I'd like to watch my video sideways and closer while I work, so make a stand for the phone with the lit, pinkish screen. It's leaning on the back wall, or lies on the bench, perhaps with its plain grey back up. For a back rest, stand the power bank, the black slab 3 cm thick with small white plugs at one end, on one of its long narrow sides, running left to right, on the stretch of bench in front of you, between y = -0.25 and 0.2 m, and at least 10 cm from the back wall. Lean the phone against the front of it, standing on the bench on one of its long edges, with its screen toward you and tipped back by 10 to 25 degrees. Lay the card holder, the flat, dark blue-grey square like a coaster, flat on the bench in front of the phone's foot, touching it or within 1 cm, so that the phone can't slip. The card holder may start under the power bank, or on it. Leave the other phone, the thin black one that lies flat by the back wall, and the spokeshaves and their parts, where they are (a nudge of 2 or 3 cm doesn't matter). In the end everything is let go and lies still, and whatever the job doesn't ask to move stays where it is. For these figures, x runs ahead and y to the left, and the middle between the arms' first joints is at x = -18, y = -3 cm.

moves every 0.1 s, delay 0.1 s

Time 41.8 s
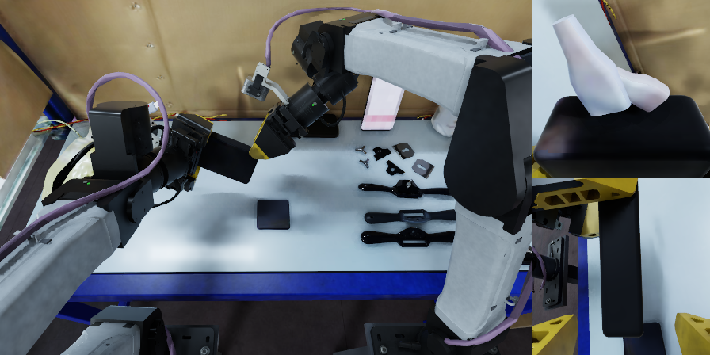C557 R494604334426560471509553585064 L472607338533555577534417544066

R483497502506503503500
R484496502506502503500
R486494501505502502500
R488492503505502502500
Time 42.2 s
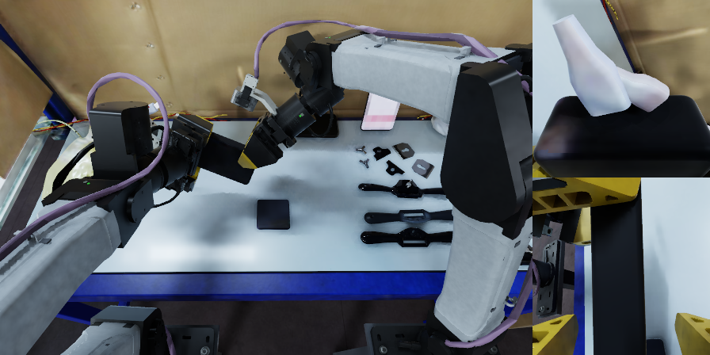C557 R489608332425559471509552585064 L472607338533555577534417545066

R490492503505502502500
R491493503505502501500
R491494502504502501500
R493493503504502501500
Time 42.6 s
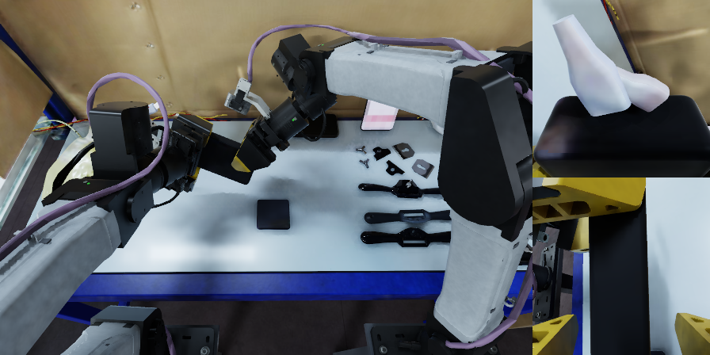C557 R487609332424559472509552585064 L472607338533555577534418545066

R494493503504502501500
R495493504504502500500
R496492504504502500460
R497492504504502500460
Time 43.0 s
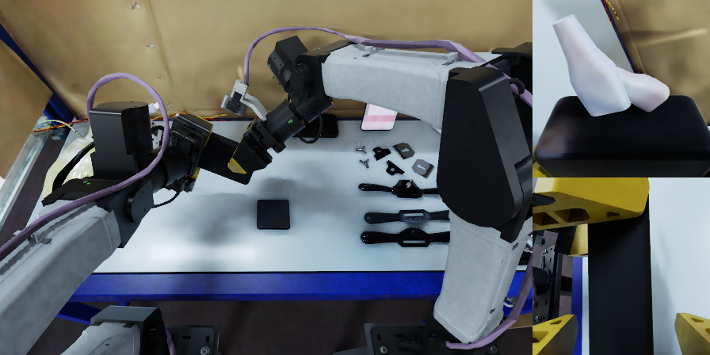C557 R485610331424559472509552585055 L472607338533555577534418545066

R498492504504502500468
R499492504504502500485
R499492504504502500485
R500492504503502500486 L502498500
